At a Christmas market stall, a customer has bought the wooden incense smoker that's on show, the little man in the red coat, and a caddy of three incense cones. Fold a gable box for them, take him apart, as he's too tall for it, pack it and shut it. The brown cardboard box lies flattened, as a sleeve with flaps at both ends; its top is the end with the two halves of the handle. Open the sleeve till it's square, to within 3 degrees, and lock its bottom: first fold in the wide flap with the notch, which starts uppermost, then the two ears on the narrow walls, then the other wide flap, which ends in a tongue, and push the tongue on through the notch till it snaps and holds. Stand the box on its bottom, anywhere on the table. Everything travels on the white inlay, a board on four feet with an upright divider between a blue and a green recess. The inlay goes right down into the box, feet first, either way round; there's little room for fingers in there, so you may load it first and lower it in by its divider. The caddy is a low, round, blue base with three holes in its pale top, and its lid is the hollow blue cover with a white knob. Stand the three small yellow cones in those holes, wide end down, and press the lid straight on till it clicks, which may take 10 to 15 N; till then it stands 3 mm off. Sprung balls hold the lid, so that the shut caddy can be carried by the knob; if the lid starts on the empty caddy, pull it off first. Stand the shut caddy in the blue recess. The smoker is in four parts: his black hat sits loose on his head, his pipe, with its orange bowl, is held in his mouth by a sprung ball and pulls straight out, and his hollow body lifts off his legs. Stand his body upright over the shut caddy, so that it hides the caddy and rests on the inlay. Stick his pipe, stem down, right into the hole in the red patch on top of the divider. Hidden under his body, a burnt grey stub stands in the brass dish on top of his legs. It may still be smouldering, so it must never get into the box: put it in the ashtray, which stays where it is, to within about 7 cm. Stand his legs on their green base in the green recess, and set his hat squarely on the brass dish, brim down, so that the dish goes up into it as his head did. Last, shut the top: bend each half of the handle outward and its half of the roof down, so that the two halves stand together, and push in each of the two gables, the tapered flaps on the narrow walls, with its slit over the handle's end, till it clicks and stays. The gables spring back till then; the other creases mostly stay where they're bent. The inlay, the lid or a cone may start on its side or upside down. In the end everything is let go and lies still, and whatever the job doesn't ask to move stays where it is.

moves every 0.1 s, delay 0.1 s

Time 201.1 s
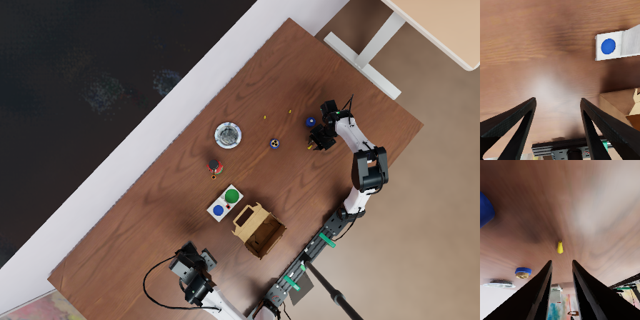C582 R576827313471593476561498421030 L460793200488598516577499563062

R499500503 L492490483501486506500
R500500501 L493490486501490506500
L493490487501492506500
L493490487500493506500
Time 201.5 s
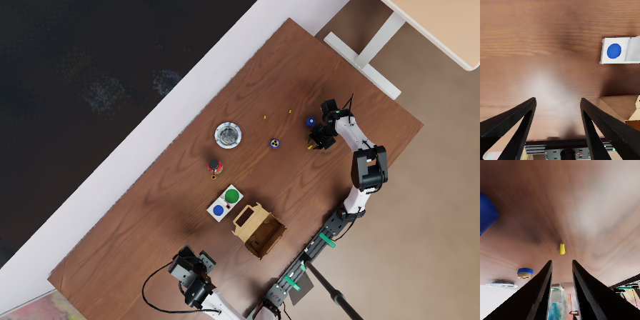C582 R576827314470592476560498420030 L459793198487598516571498570062

L494490488500493506500
L494490488500494506500
L495491490500495505500
L496495493500497503500
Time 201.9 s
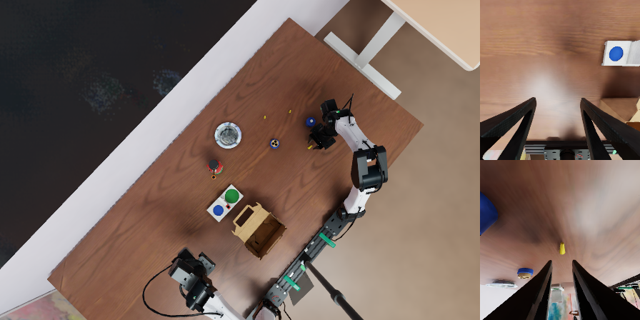C582 R576827314470592476560498420030 L458791196483597516569500573062

L498499497
hold
hold
hold
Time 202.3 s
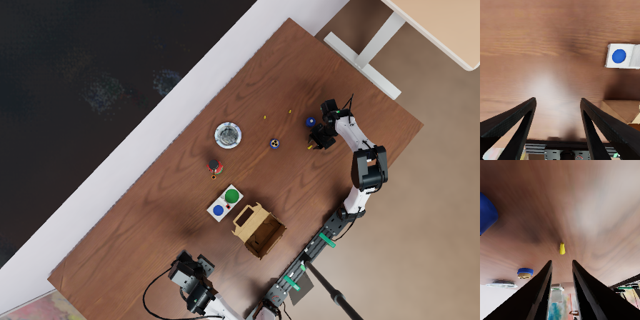C582 R576827314470592476560498420030 L457790195481597515567502574062

R500506499500500500494
R500511499500500500494
R501514498
R502512493
R502512491497500499500
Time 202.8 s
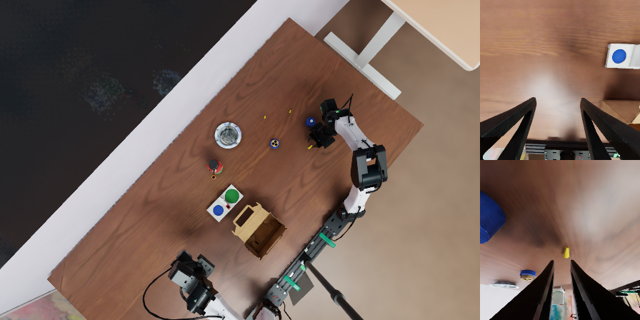C582 R575828316470593478560501420024 L457790195481597515567502574062

R502512492
R502514492
R502515491497501499500
R502514491497501499500
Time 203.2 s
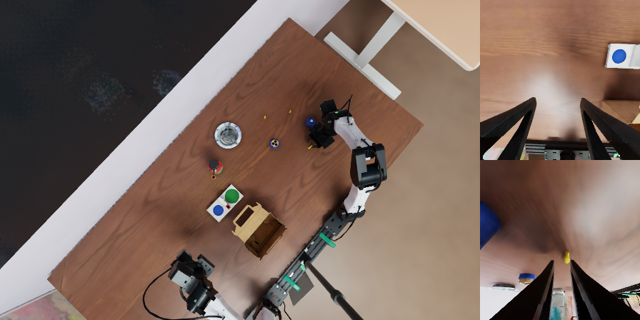C582 R575831316470593478560501420024 L457790195481597515567502574062

R502510491496501499494
R502508491496500499494
R502506492497500499500
R502505493
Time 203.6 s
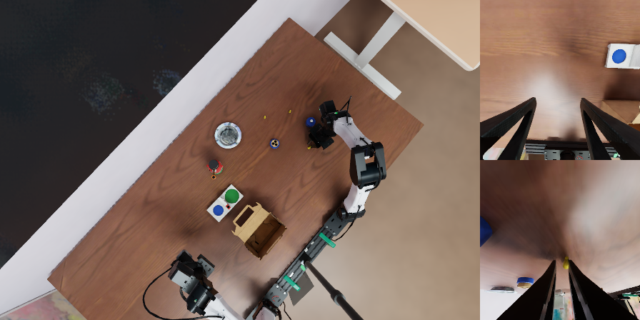C582 R575833316470593478559500420019 L457790195481597515567502574062

R501504493
R502504492
R501504493498500500488
R501503495499500500488
R500501498
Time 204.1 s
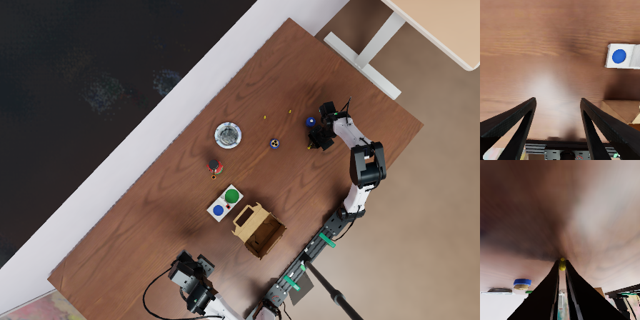C582 R576833314470592476559499420009 L457790195481597515567502574062

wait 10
R500497499
R500493499
R500488499502500500500
R500482501504500500500
R500477501505500501500
R499473503506500501500
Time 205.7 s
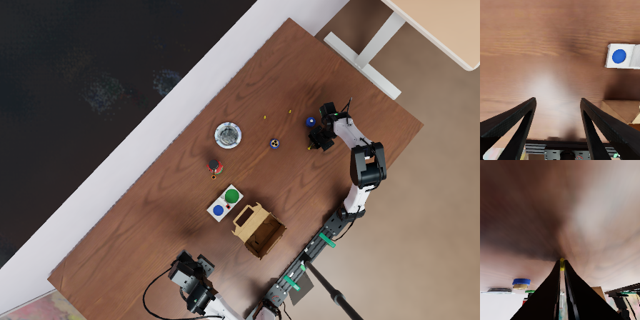C582 R576833313470592476559498419008 L457790195481597515567502574062

R496476504509497500500
R494482504511494500500
R487484504518487499500
R480484505525481498500
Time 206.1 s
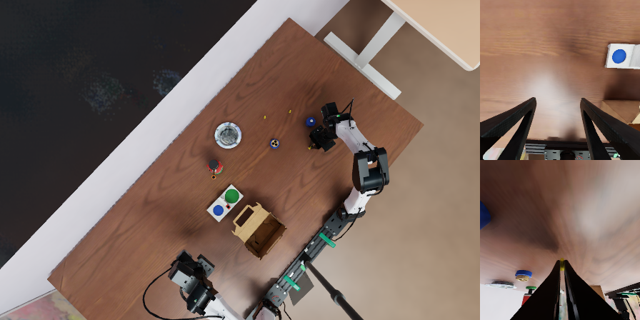C582 R575829313469593481560504420008 L457790195481597515567502574062

R474481504531474496500
R474480505535471495500
R475481505536469494500
R476482504537469492500
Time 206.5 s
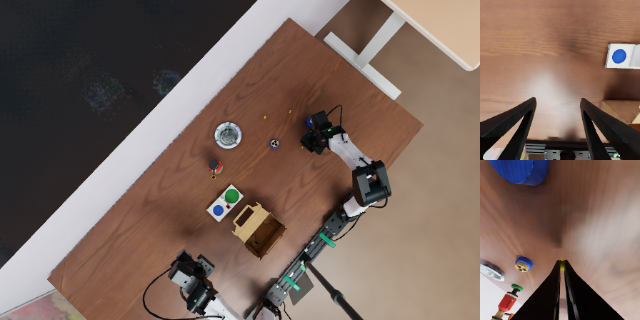C582 R566827314471596504578526443008 L457790195481597515567502574062

R476482504537469492500
R476482504538469491500
R477482505538470491500
R477482505538470490500
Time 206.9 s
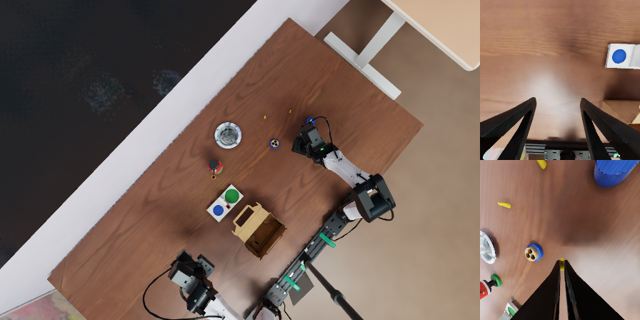C582 R555824315467589532591539484007 L457790195481597515567502574062

R476482504538470490500
R475481504539469490500
R475481503539469490500
R475481502539469490500
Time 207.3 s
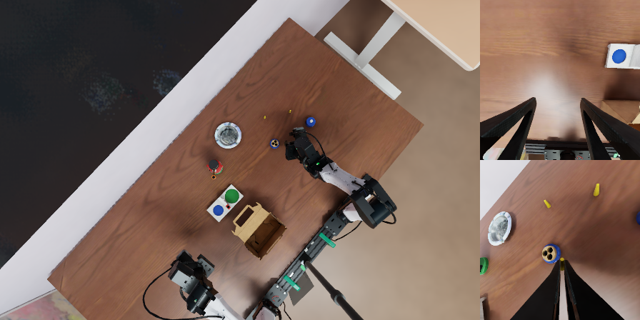C582 R546821317456572553590534528007 L457790195481597515567502574062

R475486501538470489500
R476494499536471488500
R484513496523480488500
R490523495512487490500
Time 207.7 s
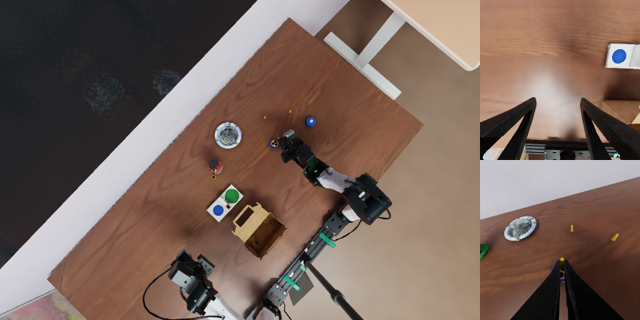C582 R538816319442550564578512561007 L457790195481597515567502574062

R494517495505493493500
R495506497503495496500
R493496498503496499500
R493494499503497500500
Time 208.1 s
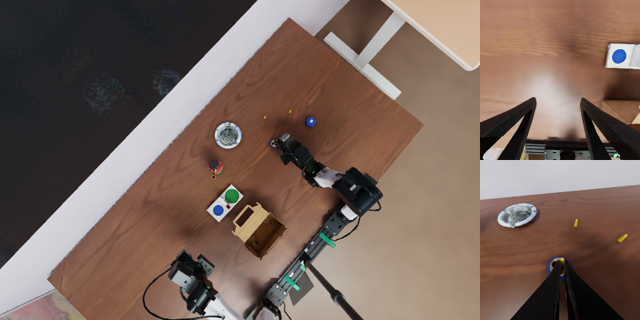C582 R537822318442551563574503567007 L457790195481597515567502574062

R493494499503497500500
R493495499502498500500
R495495500
R496495501
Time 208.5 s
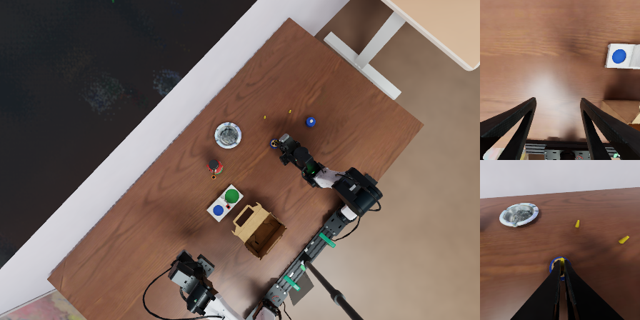C582 R537822317441551562573502568007 L457790195481597515567502574062

R497495502
R497495503
R497495503
R498495503
R498496502
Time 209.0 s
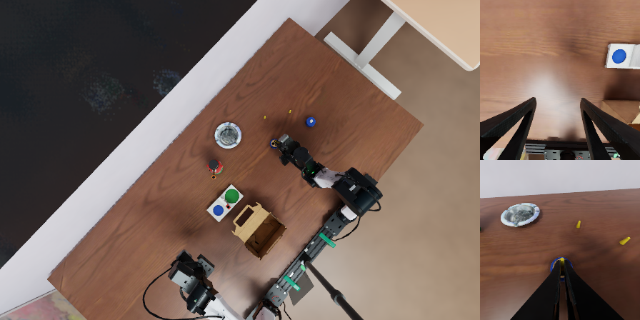C582 R536822317440551562573501569007 L457790195481597515567502574062

R499497501
R499497501
R499497501
R500498501
R500498501
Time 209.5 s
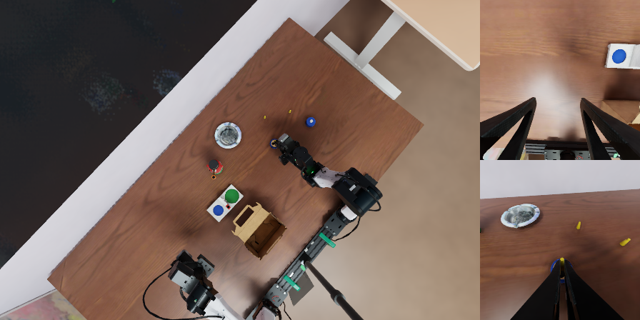C582 R536821318440551562573501569007 L457790195481597515567502574062

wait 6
R501501499500500499500
R503505498498500498500
R504508496497500497500
R504509495496500497500
R504511496497500497500
R504513497497500497500
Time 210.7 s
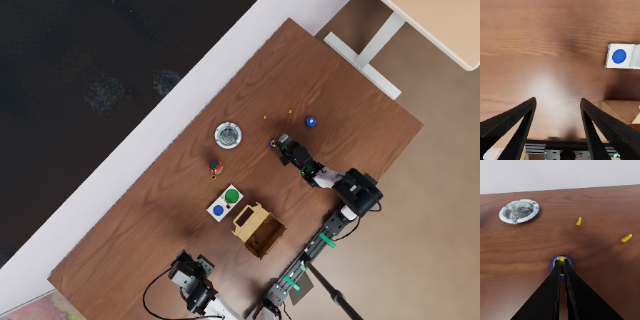C582 R536823317442554561573501569007 L457790195481597515567502574062

R503515497497500497500
R503518497497500497500
R503519497497500497500
R504519497497500497500
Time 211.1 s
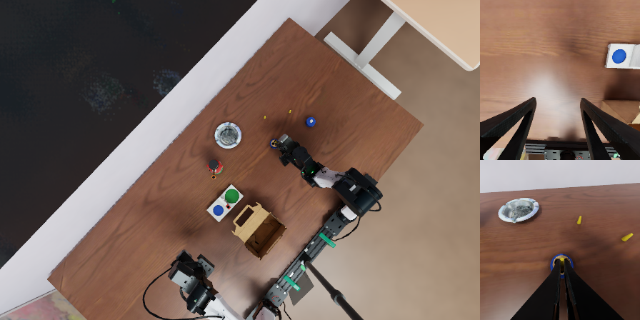C582 R537824317442554561573501569007 L457790195481597515567502574062

R503516497497500497500
R503514497497500497500
R502514498498500498500
R501514499
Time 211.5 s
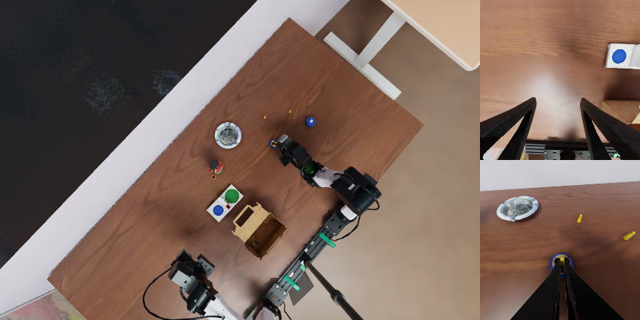C582 R537825317442555560573501569007 L457790195481597515567502574062

R500514500499500499500
R500513501500500500500
R500513500
R501514499499500499500
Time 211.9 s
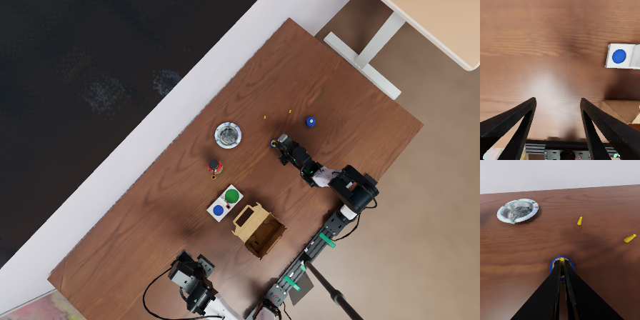C582 R536825317441552562573501569007 L457790195481597515567502574062

R502514498
R502514498498500498500
R504516496497500497500
R504516496496500496500
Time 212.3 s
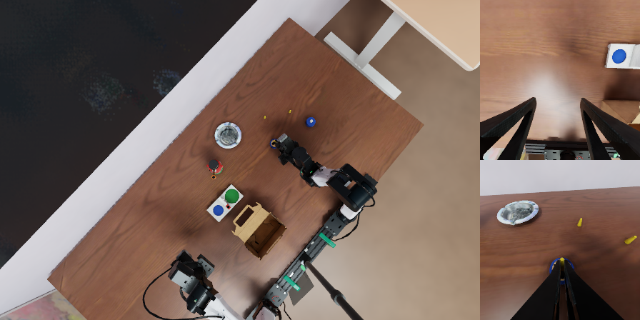C582 R535825318440551562573501569007 L457790195481597515567502574062

R504516496496500496500
R504515496496500496500
R503513496497500497500
R503512497497500497500
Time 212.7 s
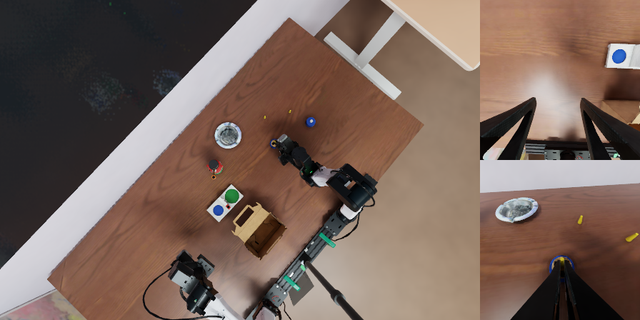C582 R536826318441552561573501569007 L457790195481597515567502574062

R503511497497500498500
R503511497498500498500
R504511496498500498500
R504511496497500497500
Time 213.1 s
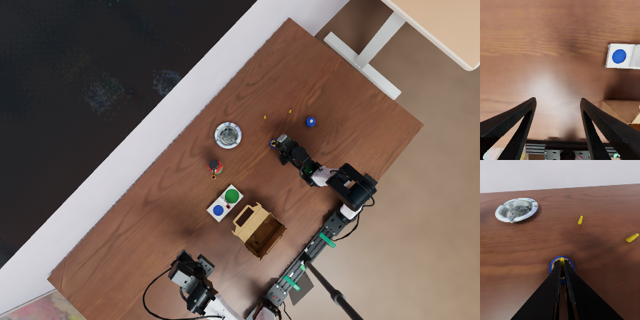C582 R535826318441552562573501569007 L457790195481597515567502574062

R504510496497500497500
R504510496497500497500
R504510496497500498500
R504510496498500498500
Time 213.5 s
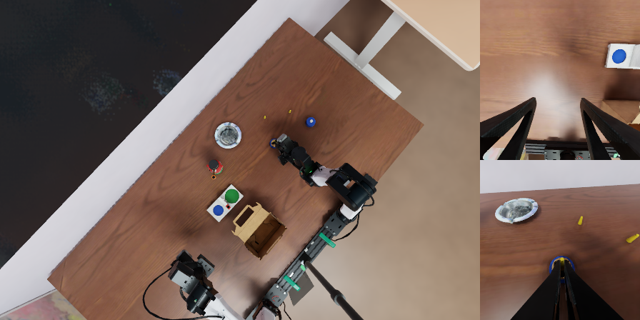C582 R535826318441552562573501569007 L457790195481597515567502574062

R504507496
R504504496
R504501496499500499500
R503497497
R505498495
R506497493
R507497492
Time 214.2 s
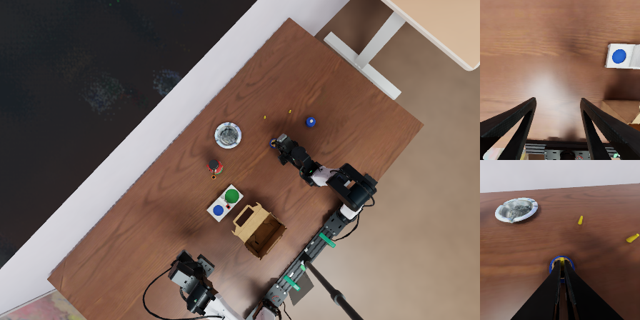C582 R535826318441553561573501569007 L457790195481597515567502574062

R508497491
R508497492
R506497493
R505497494
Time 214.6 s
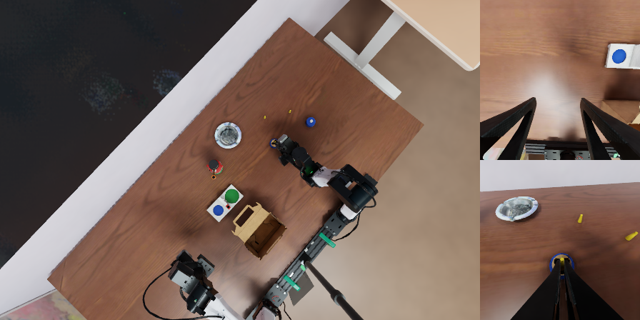C582 R536826317441553561573501569007 L457790195481597515567502574062

R505497494
R505497494
R505497494
R502495498
R500495499
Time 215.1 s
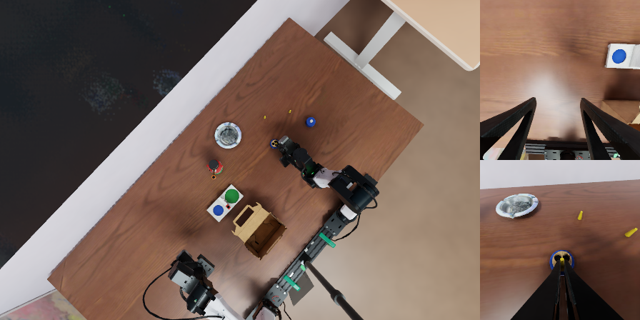C582 R537827316442554560573502569007 L457790195481597515567502574062

R499495500
R499496501
R499497501
hold
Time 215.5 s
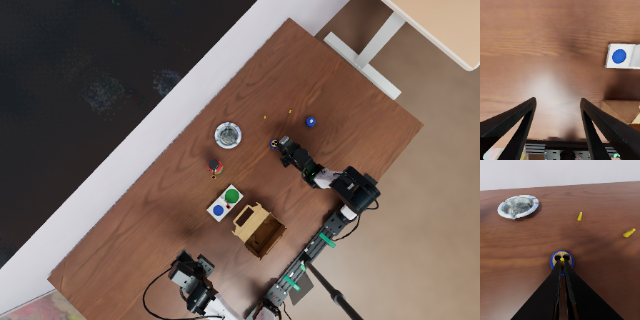C582 R538826315441554561573502569007 L457790195481597515567502574062

hold
R499501501
R499503501
R499505501
R500508500
R501511499
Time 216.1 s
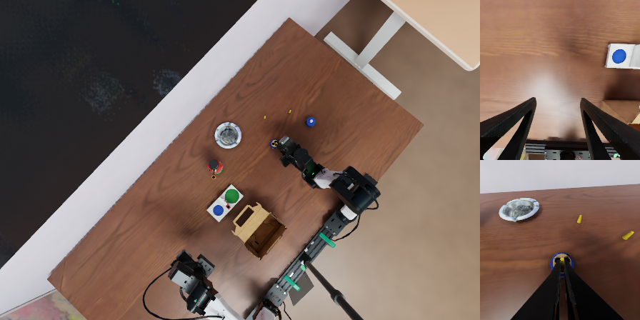C582 R537824316441552562573502569007 L457790195481597515567502574062

R501513499
R501513499
R500512500499500499500
R499511501500500500500
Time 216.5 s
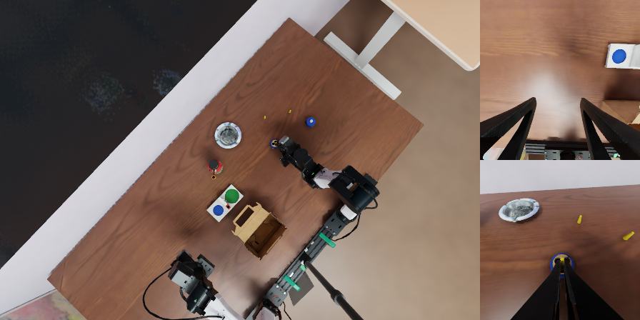C582 R537825316440551562573502569007 L457790195481597515567502574062

R500512501
R501513500499500499500
R500512500
R501512499
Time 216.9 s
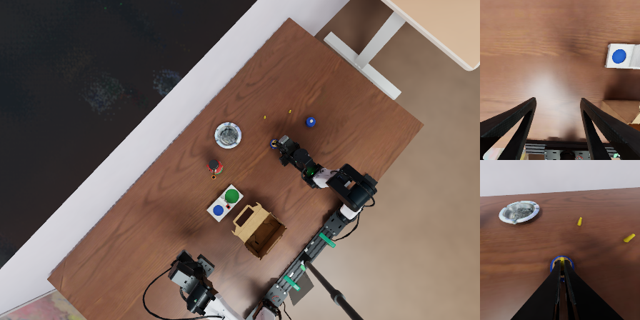C582 R536825317440549563573502569007 L457790195481597515567502574062

R502513499
R502512499
R502513498498500498500
R502513498498500498500
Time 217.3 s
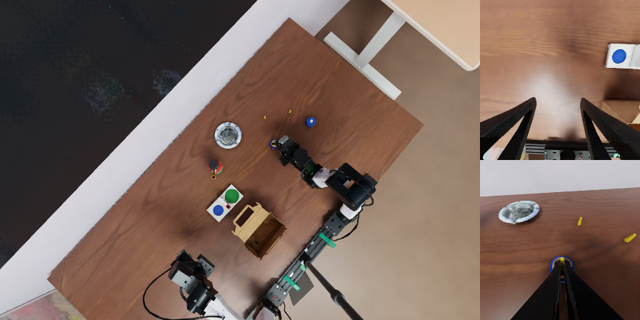C582 R536826317439549563573502569007 L457790195481597515567502574062

R502512498498500498500
R502512498498500498500
R502512498498500498500
R502512498498500498500
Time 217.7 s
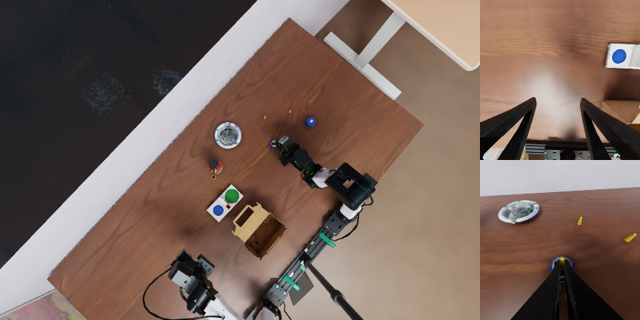C582 R536826317439549563573502569007 L457790195481597515567502574062

R502510498498500498500
R502509497498500498500
R503509497497500498500
R502506498497500497500
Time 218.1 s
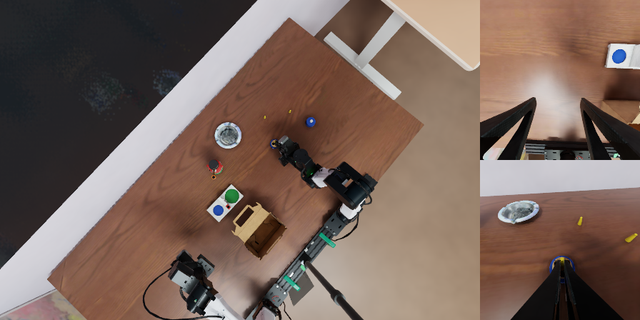C582 R536826317439548563573502569007 L457790195481597515567502574062

R502503498497500497500
R501497499497500497500
R501495499497500497500
R502495499
R502495499
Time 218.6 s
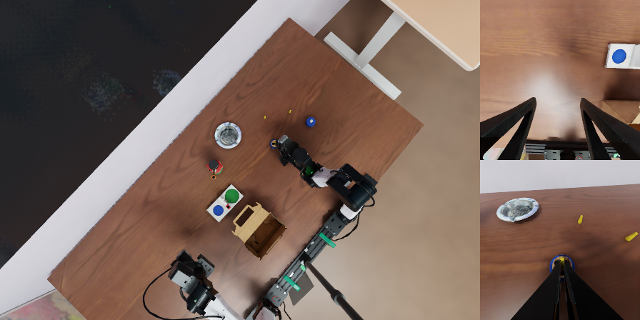C582 R536826317441552561573502569007 L457790195481597515567502574062

R502495499
R502495499
R502496499
R502496499
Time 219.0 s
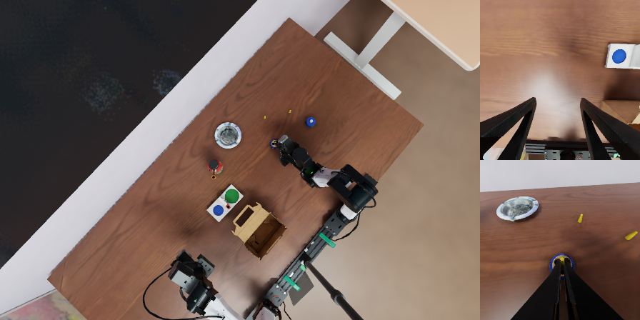C582 R536826317441553561573502569007 L457790195481597515567502574062

R502496499
R502496499500500500506
R502497499
R501497500
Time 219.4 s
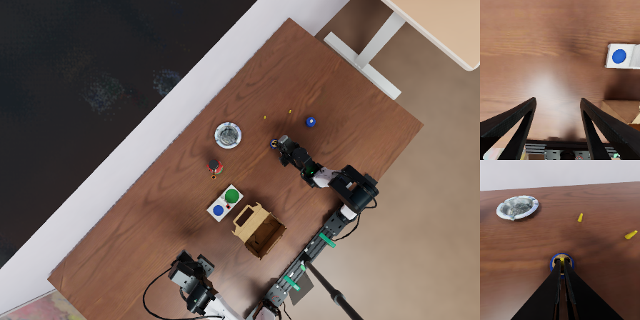C582 R537827316442554560573502569007 L457790195481597515567502574062

R499493502
R497491504502500502500
R497492504502500502500
R497493503
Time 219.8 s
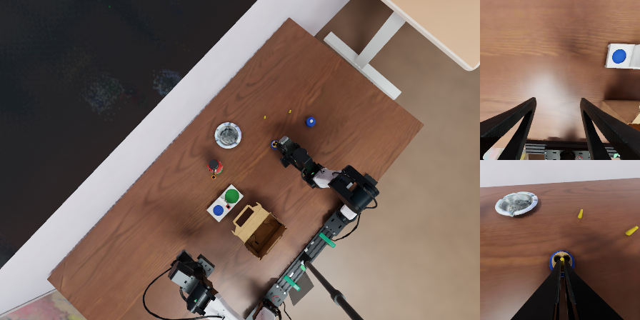C582 R538827315442555560573502569007 L457790195481597515567502574062

R497495502
R497495502
R498496502
R498496503
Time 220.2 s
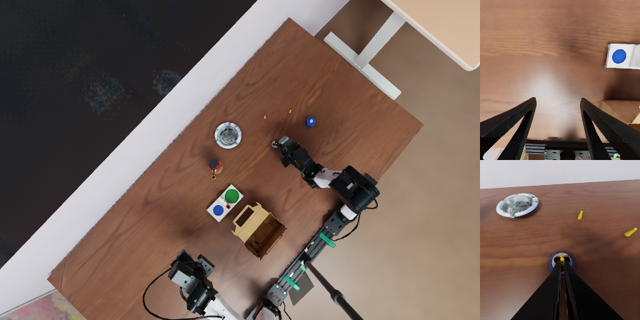C582 R537826315442555560573502569007 L457790195481597515567502574062

R498497502
R498497502
R498497502
R498498502
R498498501
R498498501
hold
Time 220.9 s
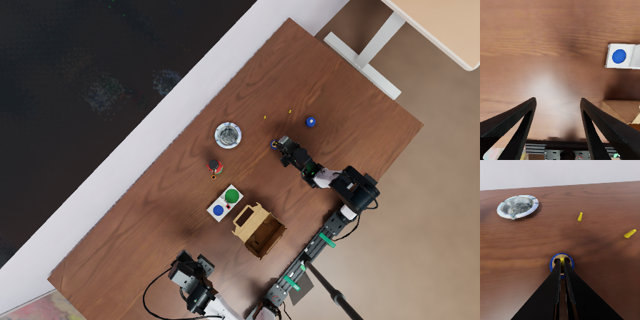C582 R537826316441554561573502569007 L457790195481597515567502574062

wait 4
R501500500
R501500499
R501501498499500499500
R502503498
R503504498
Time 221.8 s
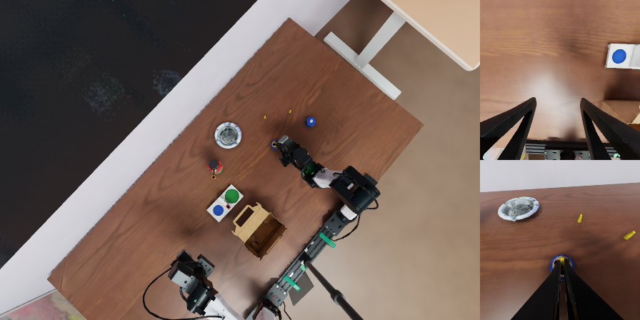C582 R537825316441553561573502569007 L457790195481597515567502574062

R503506498498500498500
R503506497498500498500
R503507497498500498500
R502505498
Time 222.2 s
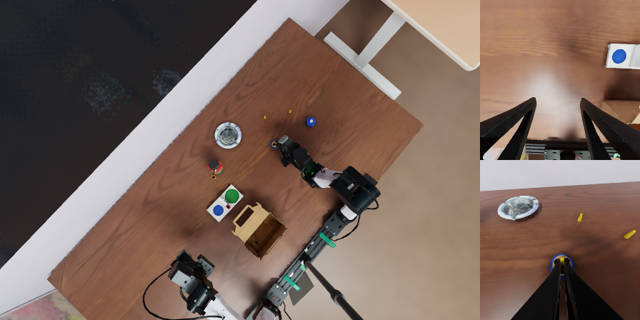C582 R537825316441554561573502569007 L457790195481597515567502574062

R503505498
R503505498
R503505497
R502504497
R502504498
R502503498
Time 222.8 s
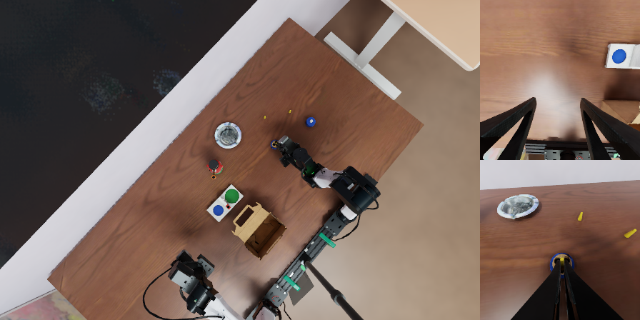C582 R537826316442555560573502569007 L457790195481597515567502574062

R502503499
R502503499
R501503498
R501503498
R501503499
R502503499
R501503499
R501503498
R501503499
R502502499
R501502500
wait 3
R501504499499500499500
R501507498
R501508498498500498500
R502508499
R501506500
